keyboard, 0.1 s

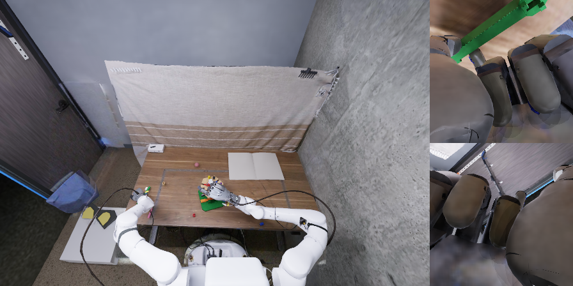R -62 964 495, -76 47 45, 45 88 -16, 42, tips -16 -141 237, -13 -188 237, 4 -138 136, 28 -137 128, 36 -151 114. L -537 1292 614, 3 98 17, -95 -2 31, 11, tips -50 157 217, -49 176 219, -24 140 124, -1 144 121, 16 150 113. Camera 1317, 1 74 67, 100 -1 0

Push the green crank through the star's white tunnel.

R> z2 L> d4 r11 s1 l1 x11
